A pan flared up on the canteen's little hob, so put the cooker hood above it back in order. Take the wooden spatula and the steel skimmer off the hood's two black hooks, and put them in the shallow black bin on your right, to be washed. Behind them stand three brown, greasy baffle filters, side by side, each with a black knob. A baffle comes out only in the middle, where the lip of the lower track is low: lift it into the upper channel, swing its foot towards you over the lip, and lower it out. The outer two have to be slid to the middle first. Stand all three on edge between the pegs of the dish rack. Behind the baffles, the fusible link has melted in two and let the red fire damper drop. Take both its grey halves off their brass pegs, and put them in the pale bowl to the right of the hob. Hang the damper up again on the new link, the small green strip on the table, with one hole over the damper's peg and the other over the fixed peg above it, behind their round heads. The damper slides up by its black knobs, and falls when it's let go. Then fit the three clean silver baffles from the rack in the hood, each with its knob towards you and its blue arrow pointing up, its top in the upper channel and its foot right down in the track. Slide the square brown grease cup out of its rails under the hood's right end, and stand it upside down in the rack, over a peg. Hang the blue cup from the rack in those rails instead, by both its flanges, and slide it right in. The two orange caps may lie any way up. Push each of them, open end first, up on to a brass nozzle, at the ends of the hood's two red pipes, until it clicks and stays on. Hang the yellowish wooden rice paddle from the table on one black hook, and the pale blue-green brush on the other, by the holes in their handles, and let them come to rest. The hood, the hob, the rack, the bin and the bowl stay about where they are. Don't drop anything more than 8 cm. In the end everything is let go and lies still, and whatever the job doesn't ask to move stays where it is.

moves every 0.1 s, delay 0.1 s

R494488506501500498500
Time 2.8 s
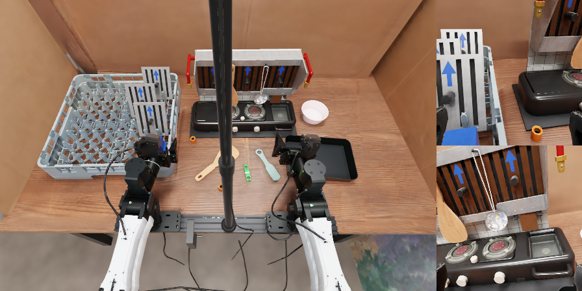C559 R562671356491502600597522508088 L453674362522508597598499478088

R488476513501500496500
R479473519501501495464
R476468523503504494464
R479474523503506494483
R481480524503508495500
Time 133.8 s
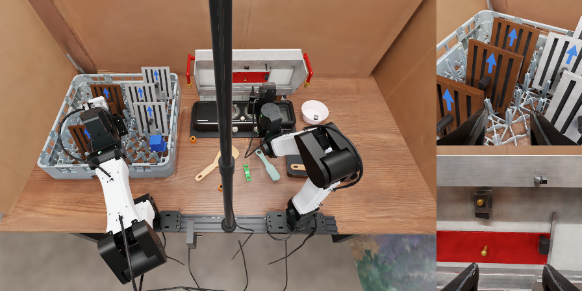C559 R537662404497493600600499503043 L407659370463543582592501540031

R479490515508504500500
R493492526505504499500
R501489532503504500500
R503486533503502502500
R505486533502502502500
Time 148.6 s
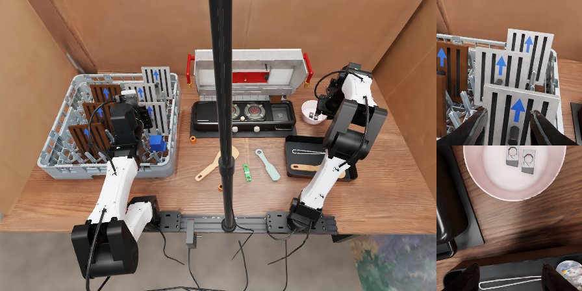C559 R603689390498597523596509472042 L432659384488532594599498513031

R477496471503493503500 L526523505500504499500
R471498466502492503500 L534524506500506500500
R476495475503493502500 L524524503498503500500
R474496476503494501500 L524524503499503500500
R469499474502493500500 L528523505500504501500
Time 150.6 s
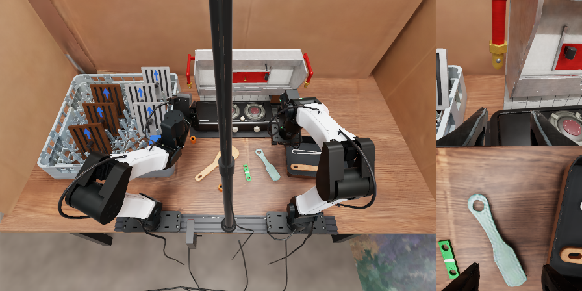C559 R556694361493599513600507500042 L477665395520513597598496481031

R475503481501498497500 L530500516505509503500
R468504478501496497500 L540505519505512504500
R478503482 L533505514503511504500
R479506480500499497500 L533505515504511504500
R477509477499498497500 L534503519505512503500
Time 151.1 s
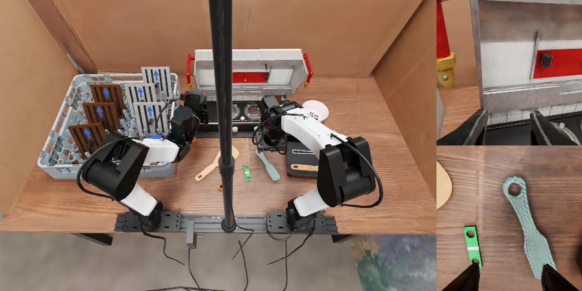C559 R544695355495599511600504506042 L487665401528507596596497472031

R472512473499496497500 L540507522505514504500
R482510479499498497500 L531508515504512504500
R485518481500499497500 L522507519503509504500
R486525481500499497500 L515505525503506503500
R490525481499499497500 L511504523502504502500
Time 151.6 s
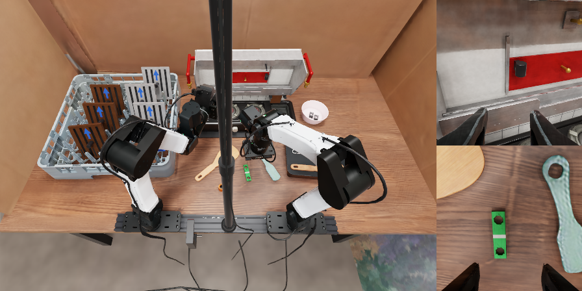C559 R532699348496599510599503513042 L498667409539502592592500461031

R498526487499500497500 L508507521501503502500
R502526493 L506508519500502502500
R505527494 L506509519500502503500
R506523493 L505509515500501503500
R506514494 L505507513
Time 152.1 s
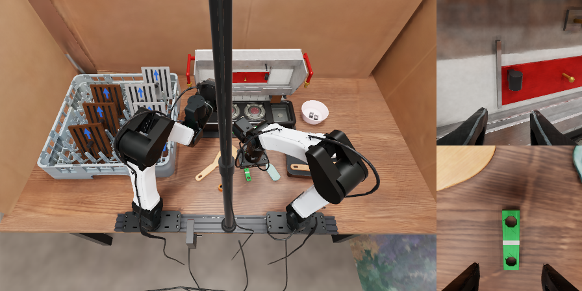C559 R529709346497600509599502514042 L503668417541501591591501459031

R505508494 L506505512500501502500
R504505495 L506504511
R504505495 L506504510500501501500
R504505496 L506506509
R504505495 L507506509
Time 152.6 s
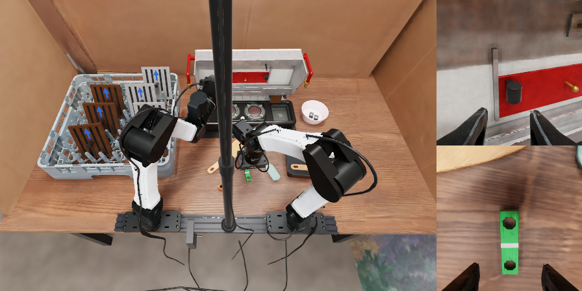C559 R530710345497600508599501513042 L504667420541500591591501459031

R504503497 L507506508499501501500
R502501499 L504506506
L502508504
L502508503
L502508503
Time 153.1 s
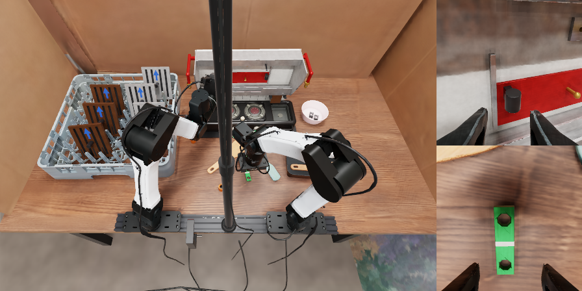C559 R531712344499600508599500514042 L506666422541499591591501459031

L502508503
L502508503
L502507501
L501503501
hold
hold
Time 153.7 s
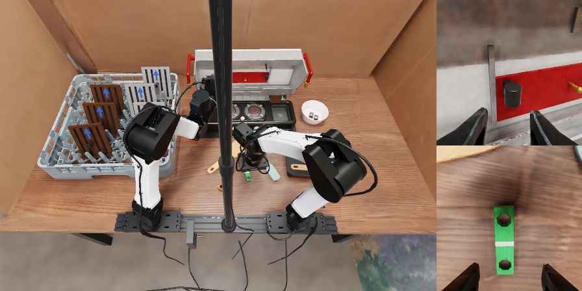C559 R531712344499600508599500514042 L506668423541501591591501459031

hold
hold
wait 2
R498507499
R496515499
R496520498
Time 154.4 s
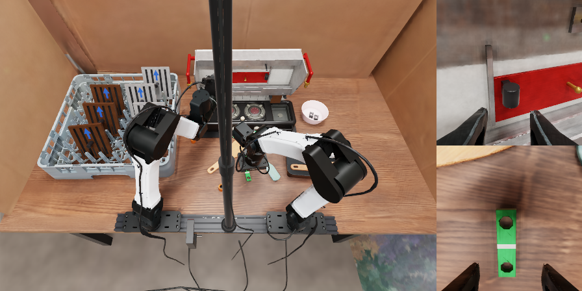C559 R530712345498599510599501514042 L506668423542501591591501458031

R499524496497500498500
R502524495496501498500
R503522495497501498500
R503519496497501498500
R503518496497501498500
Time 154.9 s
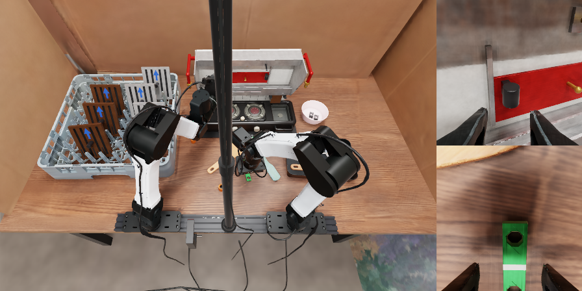C559 R529719345497599511599502515042 L506668423542501591591501458031

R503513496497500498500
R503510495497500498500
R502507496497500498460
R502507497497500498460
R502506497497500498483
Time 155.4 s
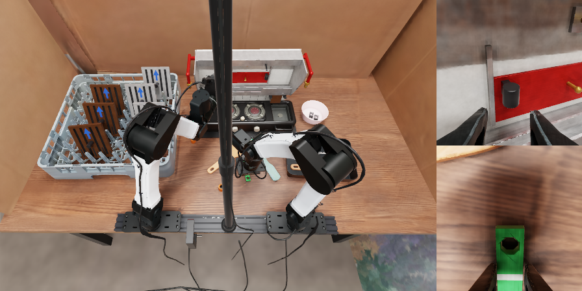C559 R529721345497599511599502515018 L506668423542501591591501458031

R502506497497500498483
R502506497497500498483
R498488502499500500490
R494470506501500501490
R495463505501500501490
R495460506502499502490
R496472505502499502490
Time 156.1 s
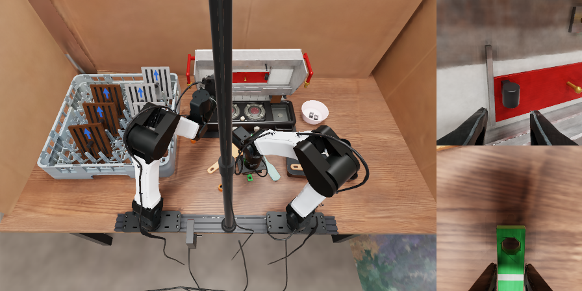C559 R530716343500600507599499514018 L506668423542501591591501458031

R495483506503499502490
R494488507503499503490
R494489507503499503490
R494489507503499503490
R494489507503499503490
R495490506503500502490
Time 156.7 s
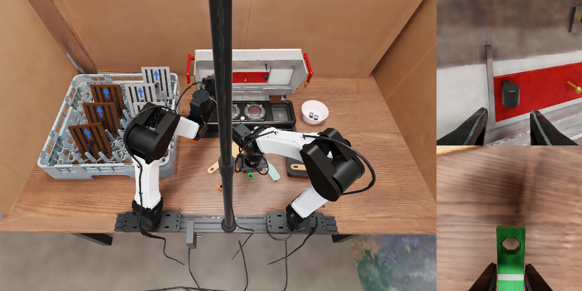C559 R530712343500600507599499515018 L506668423542501591591501458031

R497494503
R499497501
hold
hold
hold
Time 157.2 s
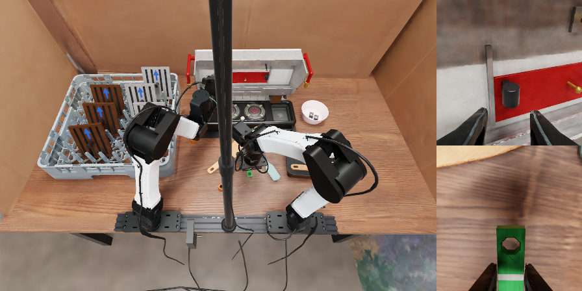C559 R529710344498600509599500515018 L506668423542501591591501458031

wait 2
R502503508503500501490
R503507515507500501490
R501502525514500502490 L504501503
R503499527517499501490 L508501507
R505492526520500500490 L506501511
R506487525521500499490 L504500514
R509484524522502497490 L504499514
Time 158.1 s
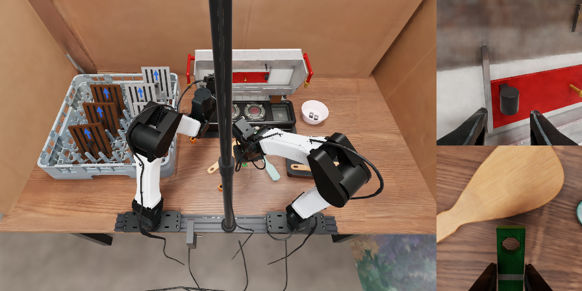C559 R525706356491594533599504517018 L508669426542501591591501458031

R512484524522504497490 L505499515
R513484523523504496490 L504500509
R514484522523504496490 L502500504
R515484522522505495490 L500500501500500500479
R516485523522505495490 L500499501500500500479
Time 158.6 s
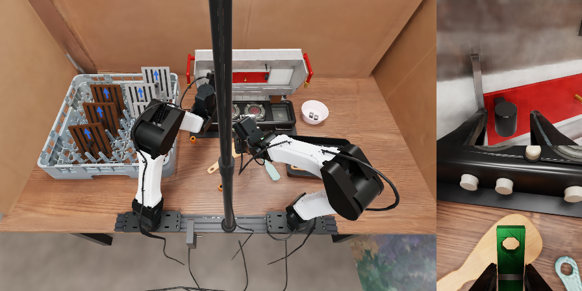C559 R525695368490576564599502513018 L510669430542501591591501458026

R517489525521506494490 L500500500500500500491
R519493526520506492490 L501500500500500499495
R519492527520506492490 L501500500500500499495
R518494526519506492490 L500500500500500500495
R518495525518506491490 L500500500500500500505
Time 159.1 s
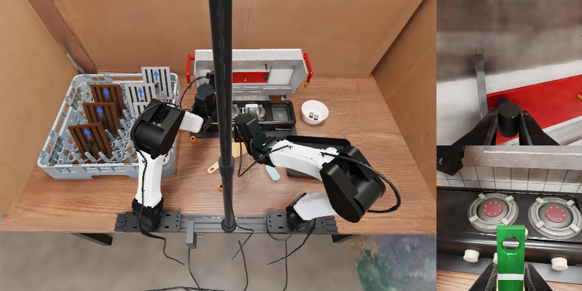C559 R525684379491550586600502509018 L510669430541501591591501459016

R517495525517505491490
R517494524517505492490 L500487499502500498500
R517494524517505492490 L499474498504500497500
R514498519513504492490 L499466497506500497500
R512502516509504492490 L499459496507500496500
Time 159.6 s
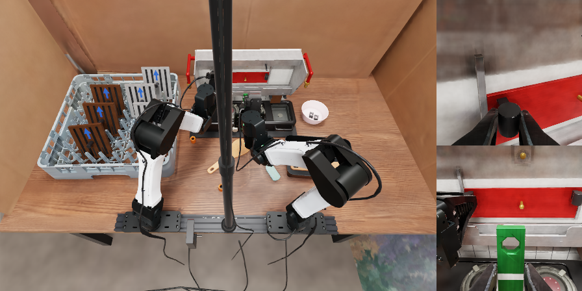C559 R526669392496513599600502504018 L510669430541501591591502459016

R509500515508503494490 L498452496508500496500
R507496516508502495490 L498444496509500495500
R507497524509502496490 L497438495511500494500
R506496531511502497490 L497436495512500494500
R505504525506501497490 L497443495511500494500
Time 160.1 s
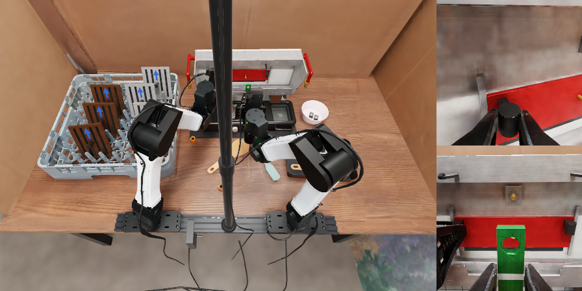C559 R528663398499496600600500501018 L510665430541501591591502459016

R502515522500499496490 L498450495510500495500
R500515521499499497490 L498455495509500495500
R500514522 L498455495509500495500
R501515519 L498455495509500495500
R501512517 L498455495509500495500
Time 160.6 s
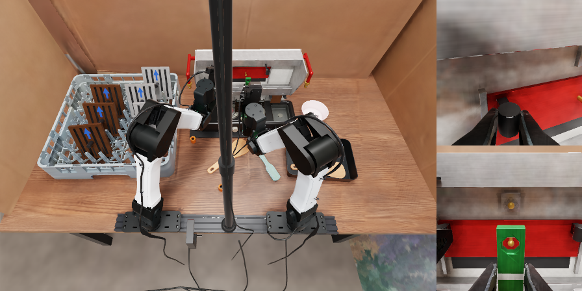C559 R528664408501491600600500499018 L510662430541499591591501459016

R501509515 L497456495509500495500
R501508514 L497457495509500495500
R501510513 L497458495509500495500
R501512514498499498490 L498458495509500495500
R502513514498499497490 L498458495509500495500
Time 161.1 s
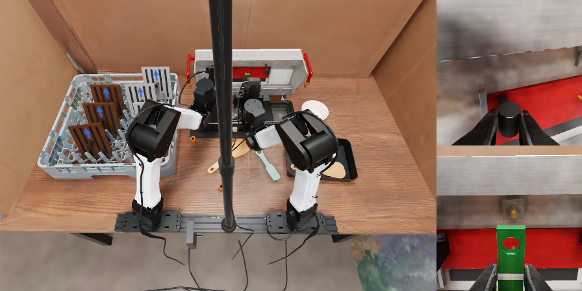C559 R528662412501489599600501499018 L510662430541500591591501459016

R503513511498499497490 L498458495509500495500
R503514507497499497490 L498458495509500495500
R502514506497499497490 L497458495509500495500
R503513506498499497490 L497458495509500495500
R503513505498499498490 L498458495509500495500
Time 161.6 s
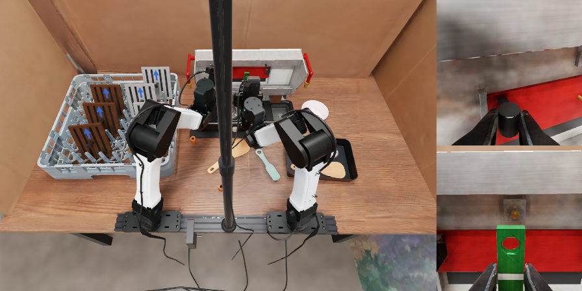C559 R528663413500489599600500500018 L510662430541500591591501459016

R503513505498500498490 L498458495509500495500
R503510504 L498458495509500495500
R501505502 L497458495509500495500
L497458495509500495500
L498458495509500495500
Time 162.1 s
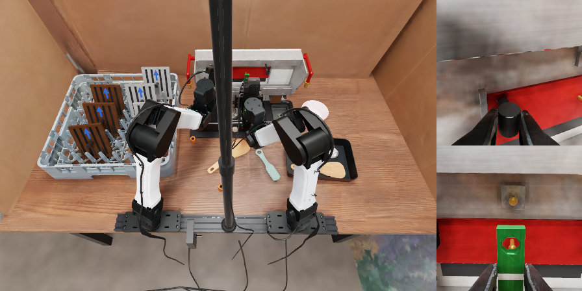C559 R528666415500491600600499500018 L510662430541500591591501459016

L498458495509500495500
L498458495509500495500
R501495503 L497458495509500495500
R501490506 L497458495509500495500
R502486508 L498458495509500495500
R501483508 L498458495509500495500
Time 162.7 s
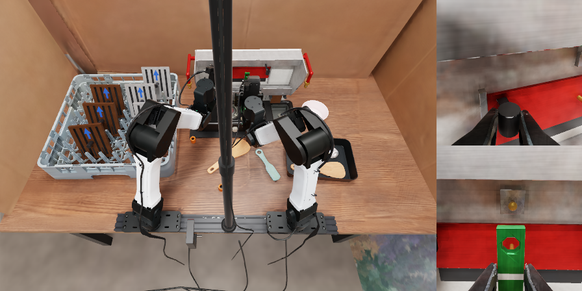C559 R528665416500491600600498500018 L510662430541500591591501459016

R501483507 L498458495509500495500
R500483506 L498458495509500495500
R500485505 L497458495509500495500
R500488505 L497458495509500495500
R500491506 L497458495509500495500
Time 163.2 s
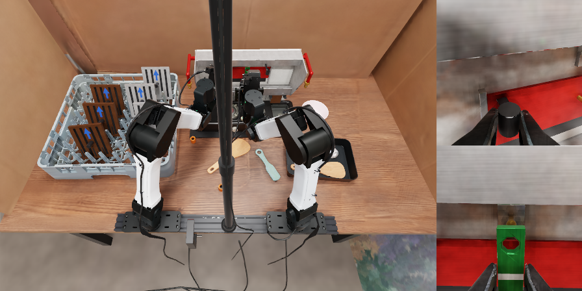C559 R529662420500492600600498499018 L510662430541500591591501459016

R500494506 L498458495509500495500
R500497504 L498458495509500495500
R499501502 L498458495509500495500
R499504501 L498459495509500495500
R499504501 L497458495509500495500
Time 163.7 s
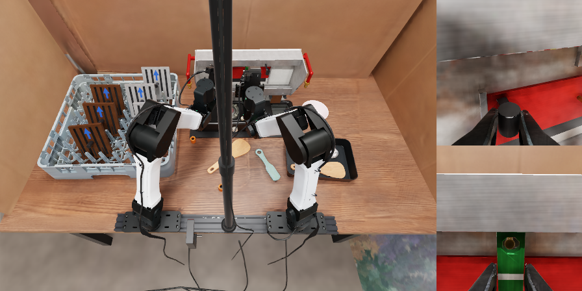C559 R529659421500490599600499500018 L510662430541500591591501459016

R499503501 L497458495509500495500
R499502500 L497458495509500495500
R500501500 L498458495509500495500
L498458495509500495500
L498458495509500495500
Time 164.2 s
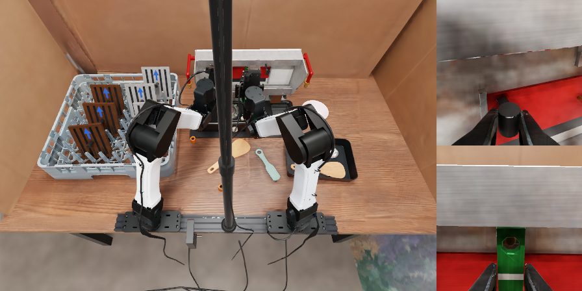C559 R529660422500491600600498500018 L510662430541500591591501459016

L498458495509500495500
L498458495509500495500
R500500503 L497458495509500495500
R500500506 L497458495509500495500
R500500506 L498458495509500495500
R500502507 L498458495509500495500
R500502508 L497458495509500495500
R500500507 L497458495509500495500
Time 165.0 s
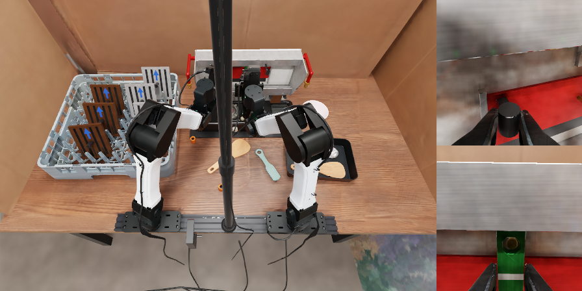C559 R529660424500491600600498500018 L510662430541500591591501459016

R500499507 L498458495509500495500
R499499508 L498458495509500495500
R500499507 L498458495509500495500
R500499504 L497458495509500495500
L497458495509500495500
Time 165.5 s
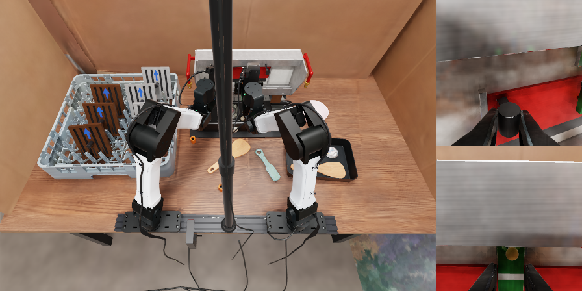C559 R529660426500491600600498500018 L510662430541500591591501459016

L498458495509500495500
L498458495509500495500
L498458495509500495500
L497458495509500495500
L497458495509500495500
L498458495509500495500
L497473494506500497500
L497489493503500498500
L496490493
L497498493500500499500
L497507494499500500500
L497515494497500501500
L497524495495500502500
L497523495495500502500
L498523494495500502500
L498522494496500502517
L498522495496500502517
L497525495495500502510
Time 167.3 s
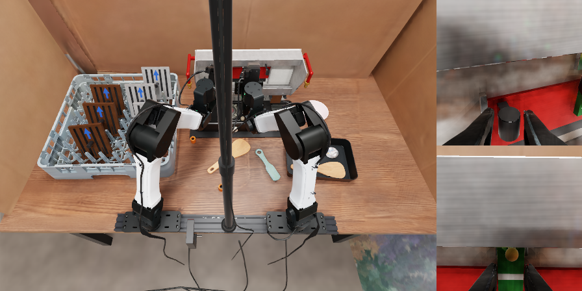C559 R529661427500491600600498500018 L510661430541498591591501459027

R500498499 L497529495493500503500
R500497499 L498529495493500503500
R500498499 L499524496494500502500
R500498500 L499517498496500502500
R500498500 L499513500497500501500
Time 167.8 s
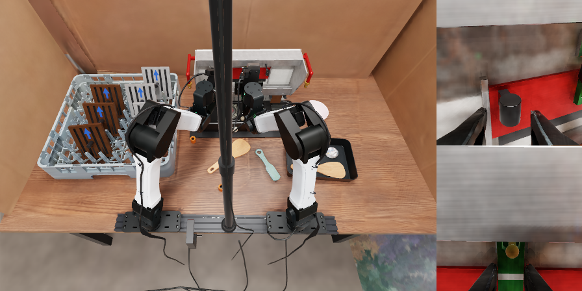C559 R529661427500492600600498500018 L509664429541501591591502459032

R500498499 L499504489499500500500
R500498500 L499496478501500499500
R500498500 L494491467
L490480462505499497500
R500498500501500501519 L485482460504499497500
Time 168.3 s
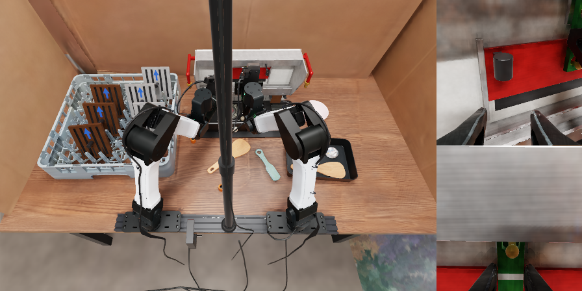C559 R529661427500492600600498500018 L507669421543505590590502457032

R500498500501500501519 L482489461502498498500
R500498500501500501515 L481493462501497499500
L475494468498494499500
L467495475495492500500
L462497479492490500500
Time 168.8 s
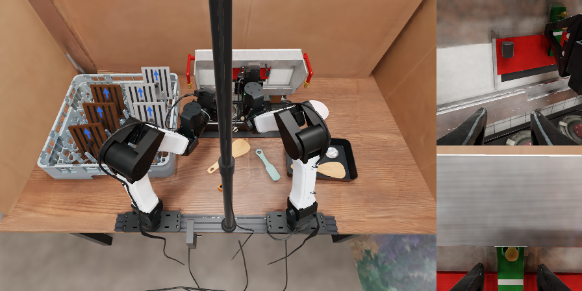C559 R529660427500491600600499500035 L499668405542507591591502458032

L469496487495491499500
R499502490 L466497488495490499500
R499502481499500499500 L463504485492490500500
R498506472 L458505481491489500500
R498504474 L468498488496491499500
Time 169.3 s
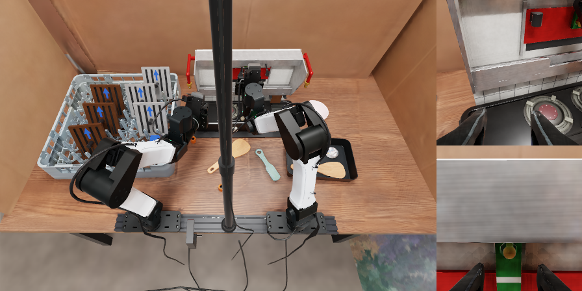C559 R529661425500491600600499500035 L486671396534522592594500465032

R498500468 L468498488496492499500
R500502461 L464504486492493500500
R501504457 L460504483491493499500
R509505457498500498507 L461493487494494499500
R519507458497500498507 L463489490496495500500
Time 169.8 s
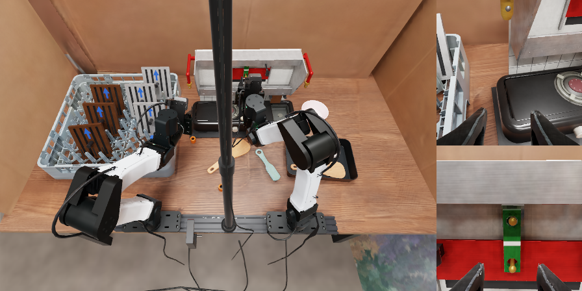C559 R529661413499491600600499501037 L470674390523534591597499476032

R524508459496500498500 L464486492497496500500
R531506469495498498500 L465486492496496501500
R537506478494496498500 L465486492496497502500
R542507485493494498500 L465482494497497502500
R525508487494493499500 L477477500
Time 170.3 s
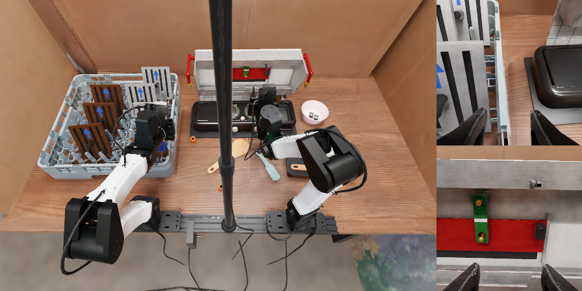C559 R542662401500496600600498500041 L452678383512549586599497488032

R521509486494491499500 L478478499500499503500
R524512484492491498500 L474482495497498503500
R533512483492491498500 L466483493496495504500
R519508485495491498500 L476480499500497504500
R517506487495490498500 L483488505501499504500
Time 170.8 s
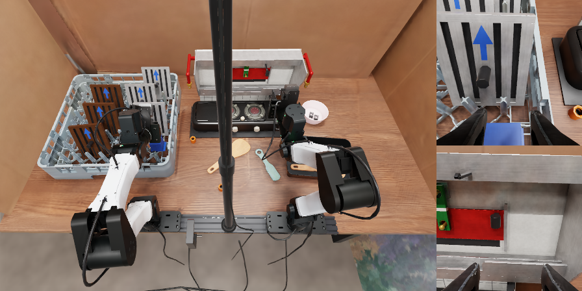C559 R557661397497502600600498503041 L439680378505560580600498496032

R521505488494490497500 L485498508499500503500
R528500489495491497500 L483506508497499503500
R517497490497491497500 L486505508497499502500
R511498489497490498500 L491500512
R509498489498491498500 L494497515503500502500
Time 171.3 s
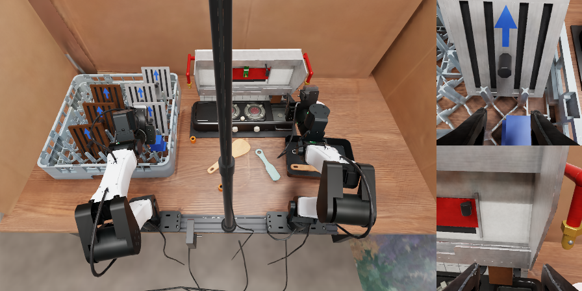C559 R570662394493510599600499507041 L434685378501565576600499499032

R509498488499492499500 L496497516503500502500
R505499490499493499500 L497498513
R503500491498494499500 L497500511
R502501492498494499500 L496498510
R503498493499495499500 L496498509
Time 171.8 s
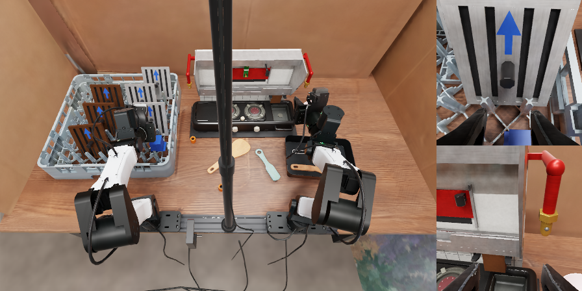C559 R576663390487514598599501513041 L433686382501564577600499499032

R503497493500496499500 L497498509
R502497493500496499500 L497498509
R502498494500496498500 L497499509
R501499495500497498500 L497498508
R499498496500497498500 L497497507
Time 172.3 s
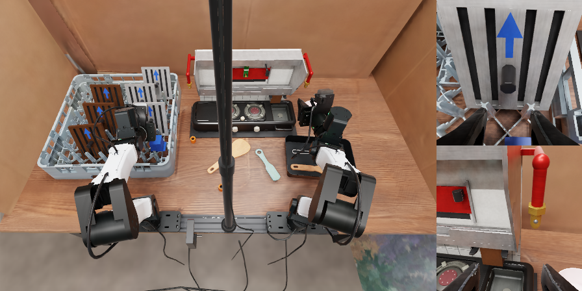C559 R579664388485515598599502515041 L432688383501564577600499499032

R497498497500497498500 L498496506
R497497498 L498496506
R497497498 L498496506
R498498498 L498496506
R499498498 L498495504
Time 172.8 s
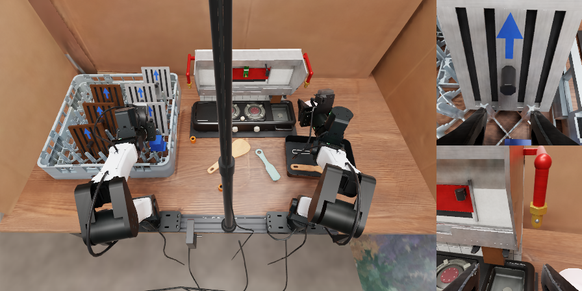C559 R579663388483516597599502517041 L432688384501564577600499499032

R499499498 L498494504
L498494504
L498494504
L499494503
L499495502
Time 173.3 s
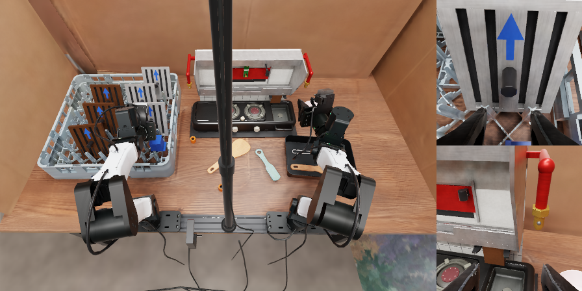C559 R579663387482515597598500518041 L432688384501564577600500499032

L500497501
hold
hold
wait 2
L500506506
L500512512501500500500
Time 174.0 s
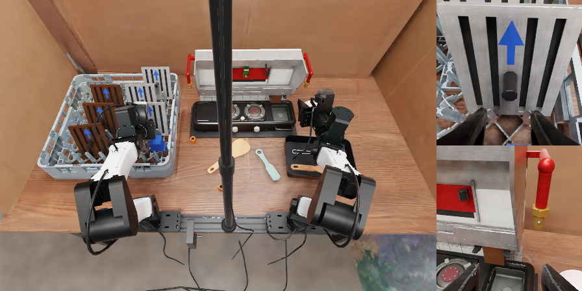C559 R579663387482515597598500518041 L432687385500563578600501499032

L499519514
L500523511
L499517512499500499500
L499510512
L499504512501500500500
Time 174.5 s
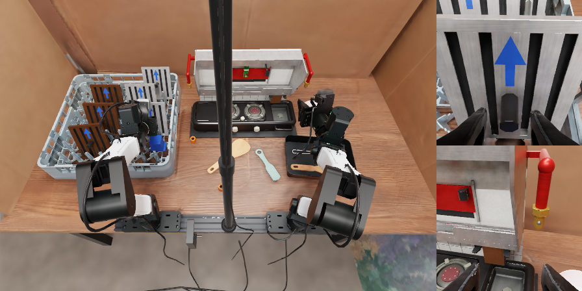C559 R579663387482515597598500518041 L432690392500561580600501499032

L499504509500500500500
L500508504
L500513500
L501513499497500499500
L502516497496500499500
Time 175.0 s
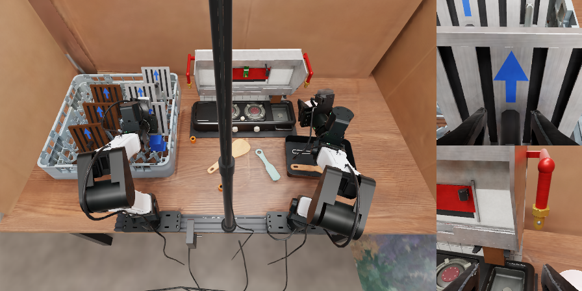C559 R579663387482515597598500518041 L432691396500559581600502498032

L502518496496500499500
L501515496497500499500
L501514495497499499500
L501513494496499499500
L501513493496499499500
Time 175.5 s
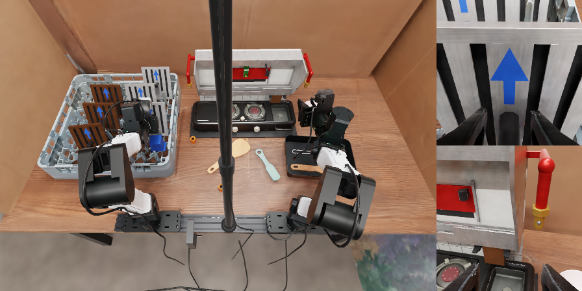C559 R579663387482515597598500518041 L432693397501560580600502498032

L501512493496500498500
L501512494496500498500
L501512494497500498500
L500510494497499499500
L500508494
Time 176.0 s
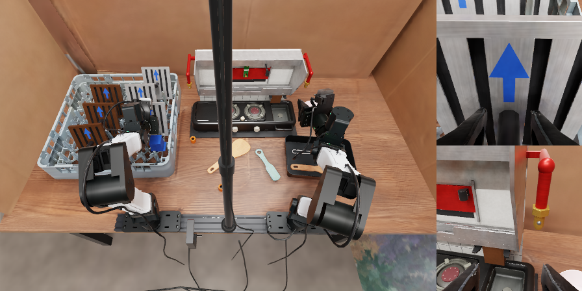C559 R579663387482515597598500518041 L432694397500561579600502498032

L500507495
L500505496
L500503498
hold
hold
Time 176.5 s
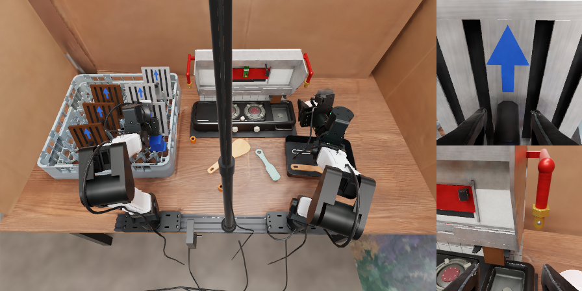C559 R579663387482515597598500518041 L432696395500562578600501498032

hold
L500500500500500500468
L500500500500500500468
L500500500500500500485
L500500500500500500484
L500500500500500500484
L500485503502501500490
L500470507504501500490
L500462509504500500490
